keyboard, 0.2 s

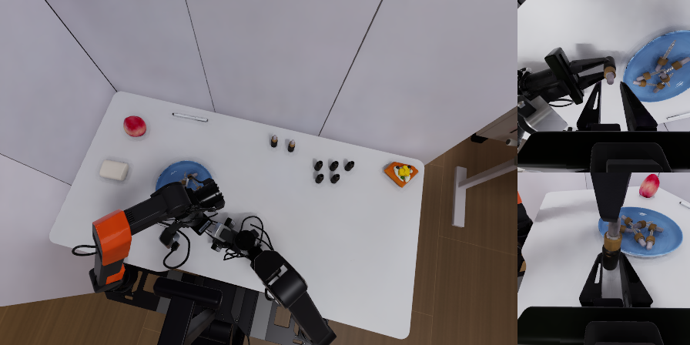R -172 963 138, -86 20 46, 47 -1 88, 22. L -179 894 140, 1 100 1, -75 0 66, 27. Camera 1021, 0 95 31, 100 0 0

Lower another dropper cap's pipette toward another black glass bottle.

R> d26 r1 w35 e7 x22 L> d3 f2 w23 q13 l1
